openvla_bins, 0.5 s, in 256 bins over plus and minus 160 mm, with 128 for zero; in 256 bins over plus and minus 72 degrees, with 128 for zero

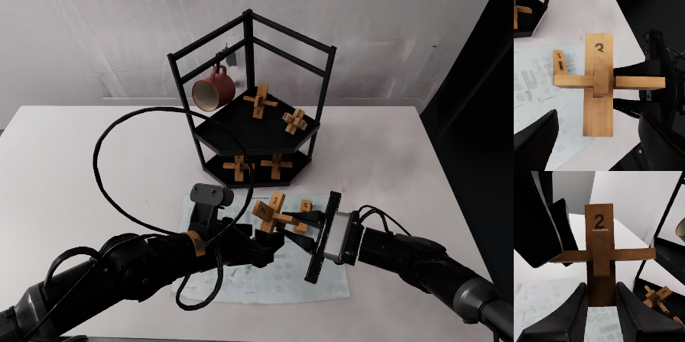R 55 99 534, -90 -23 38, 35 -89 29, 24. L 8 111 501, 70 -2 71, 71 5 -70, 69. Camera 715, -1 -57 -82

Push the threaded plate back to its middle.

128 128 128 128 128 128 29 137 120 128 126 126 131 255
